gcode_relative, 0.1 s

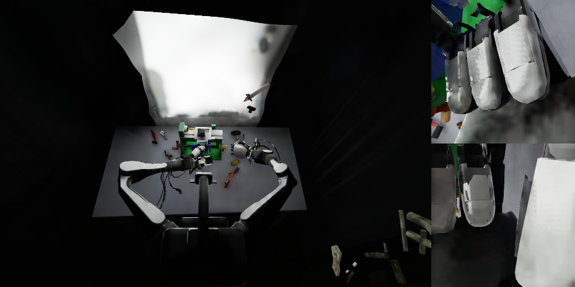R 556 -237 27, 45 -12 -88, -15 -99 6, 32, tips 39 103 69, 43 44 75, 26 76 4, 40 74 -8, 53 73 -26. L 487 20 114, 100 -4 -1, -1 -1 -100, 16, tips 37 -94 69, 36 -51 71, 20 -73 12, 33 -72 -2, 47 -71 -16. Camera -172 -18 1301, 51 -3 -86, -1 -100 2

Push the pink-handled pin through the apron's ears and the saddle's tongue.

T1 G91 G1 X-0.3 Y-0.3 Z-2.6 A0.0 B0.0 C0.0 S28.7
T2 G91 G1 X0.0 Y0.0 Z0.0 A0.0 B0.0 C0.0 S0.0
